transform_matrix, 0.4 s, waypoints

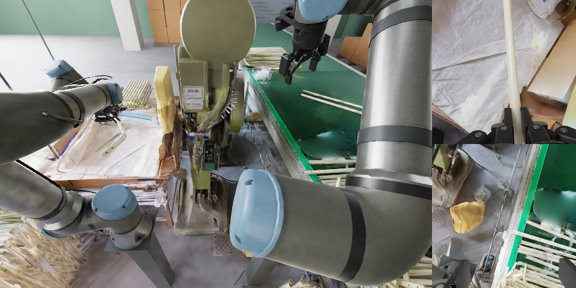R 236 -289 601, 25 -24 -94, 36 -87 32, 88. L 429 451 307, 36 -20 -91, 60 -70 39, 12. Camera -334 2 830, 74 -4 -67, -3 -100 2
right matrix: 0.897 0.362 0.254 0.236 0.421 -0.874 -0.243 -0.289 0.134 0.325 -0.936 0.601; gripper: 0.088
left matrix: 0.717 0.597 0.359 0.429 0.685 -0.699 -0.205 0.451 0.129 0.393 -0.911 0.307; gripper: 0.012

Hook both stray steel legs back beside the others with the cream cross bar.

right matrix: 0.768 0.562 0.307 0.198 0.620 -0.773 -0.137 -0.207 0.160 0.296 -0.942 0.631
left matrix: 0.635 0.713 0.298 0.386 0.772 -0.580 -0.260 0.372 -0.013 0.395 -0.918 0.397; gripper: 0.000
